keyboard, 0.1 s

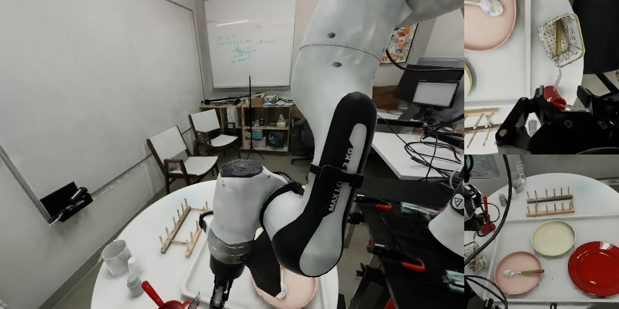R -62 491 236, -19 98 -10, -21 -14 -97, 64. Camera 670, -3 44 90, 100 7 0

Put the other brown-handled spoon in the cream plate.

> x1
